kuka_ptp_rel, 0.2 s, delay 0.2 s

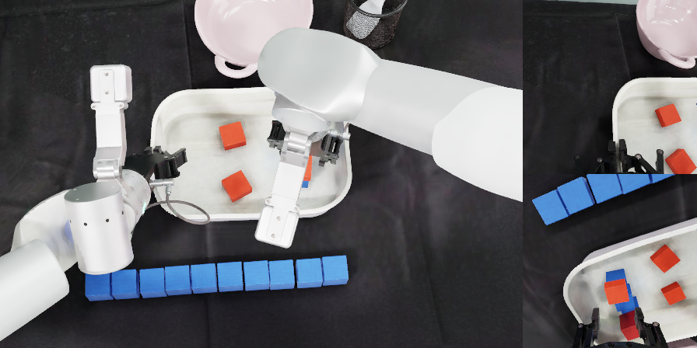R joints 101 8 -128 -68 7 -14 56, 496 -56 97, 12 -2 -99, 32 95 2, 44. L joints -57 42 84 -96 -104 13 48, 515 139 67, 64 -14 -76, -4 -99 15, 4. Camera 91 22 1110, 35 -2 -94, -6 -100 0

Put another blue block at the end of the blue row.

R: PTP_REL {A1 -1.22, A2 0.06, A3 1.76, A4 1.33, A5 -2.37, A6 -1.99, A7 0.58}
R: GRIP(44.8)
L: GRIP(0.0)
